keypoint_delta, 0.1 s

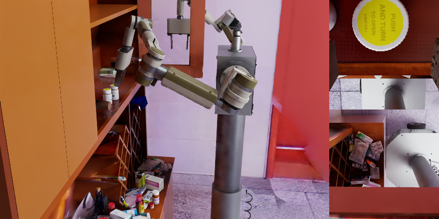R 89 423 2257, -1 100 3, 99 1 -14, 84. L -220 498 1753, -25 97 4, 14 0 99, 59. Camera 1139, 0 34 94, 100 0 0

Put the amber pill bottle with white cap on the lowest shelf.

R500500500 L542470493500500511497500490
